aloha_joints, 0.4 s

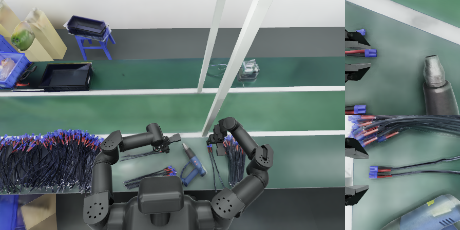R joints -70 -56 81 -75 48 -67 49, 420 -340 103, 0 0 -100, -2 100 0, 50. L joints -74 16 -97 -84 75 67 4, 405 -13 51, 6 -16 -98, -94 -33 0, 27. Camera 29 -38 1274, 47 -2 -88, -3 -100 1
[-1.296, 0.276, -1.692, -1.474, 1.305, 1.166, 0.064, 0.25, -1.215, -0.972, 1.411, -1.301, 0.832, -1.168, 0.863, 0.47]

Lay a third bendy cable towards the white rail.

[-1.286, 0.319, -1.678, -1.678, 1.374, 1.228, 0.180, 0.25, -1.215, -0.972, 1.411, -1.301, 0.832, -1.168, 0.863, 0.48]
